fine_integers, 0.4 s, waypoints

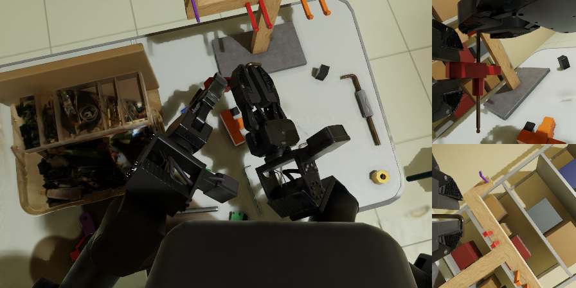R 413 -97 211, 100 9 1, 8 -81 -58, 15. L 412 -26 178, 76 -51 -42, -6 58 -81, 24. Camera 156 24 780, 23 -5 -97, -23 -97 0
41255,-9689,21062,-18534,5044,-18191,1512,41237,-2622,17842,-5560,21000,-10474,2384

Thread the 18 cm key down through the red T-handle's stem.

41269,-9964,20760,-18534,5044,-18191,4598,41213,-2654,17876,-5633,21015,-10533,0
